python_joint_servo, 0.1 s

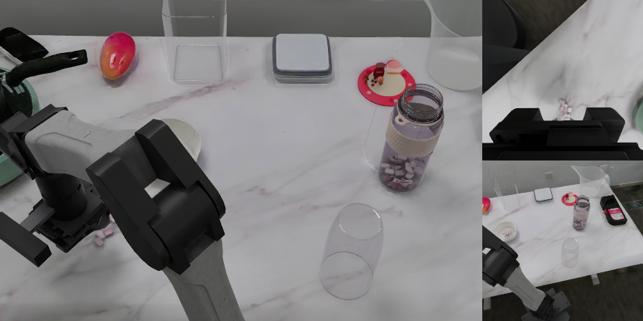R joints 29 109 81 -61 1 -97, 337 135 56, 2 0 -100, 81 59 1, 26. Camera -285 103 941, 59 -19 -79, -31 -95 0
arm.servo_j([0.507, 1.907, 1.410, -1.058, 0.012, -1.690])
arm.gripper.move(0.026)

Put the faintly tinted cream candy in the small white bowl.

arm.servo_j([0.535, 1.930, 1.453, -1.067, -0.005, -1.459])
arm.gripper.move(0.032)
